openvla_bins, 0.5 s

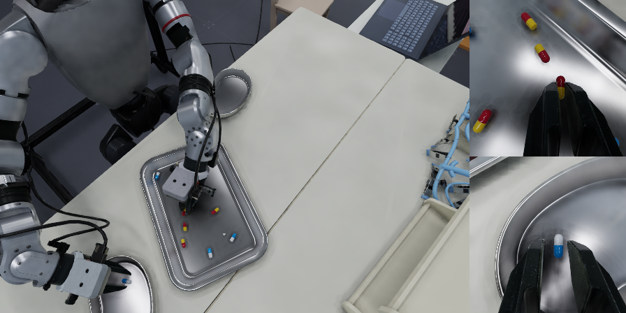R -216 239 492, 67 45 59, -21 88 -43, 20. L -108 114 557, -26 90 36, -92 -34 18, 6. Camera 563, 1 -45 -89

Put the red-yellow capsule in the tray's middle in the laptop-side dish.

127 116 102 128 128 128 64 129 110 104 129 128 128 10
